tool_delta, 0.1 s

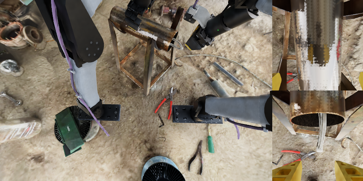R 185 382 321, -41 87 27, 57 1 82, 37. L -12 348 434, -10 95 30, 56 -20 81, 93. Camera 851, -9 95 29, 100 9 0

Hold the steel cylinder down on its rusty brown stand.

R494500533500500500499 L489497525501500500500
